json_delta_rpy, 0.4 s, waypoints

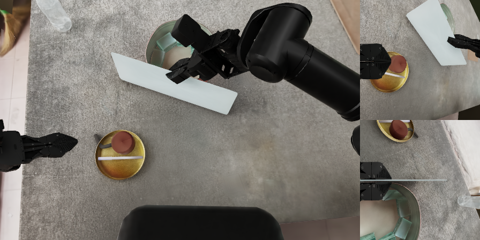R 470 46 139, 11 60 -79, 94 -33 -12, 5. L 270 309 149, 25 -70 -67, -94 -34 0, 0. Camera 143 1 854, 26 3 -96, 1 -100 -3

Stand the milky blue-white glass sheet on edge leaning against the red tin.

{"right": {"position": {"x": 4.0, "y": -2.0, "z": -2.0}, "rotation": {"roll": -0.1, "pitch": -0.1, "yaw": -0.2}, "grip": 0.00}, "left": {"position": {"x": 0.3, "y": 0.7, "z": -0.6}, "rotation": {"roll": -0.5, "pitch": 0.1, "yaw": -0.6}}}
